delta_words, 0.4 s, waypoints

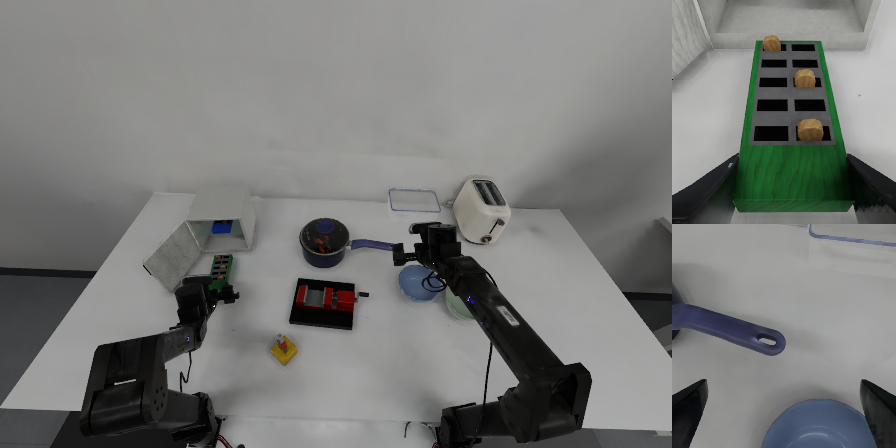R 247 640 500, -11 66 75, 99 0 15, 87. L -351 785 450, -9 51 85, 99 1 10, 58. Camera 824, 2 73 68, 100 -3 0

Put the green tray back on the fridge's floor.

R right 0 open 1 L right 1 up 11 away 5 tipaway 2 close 11
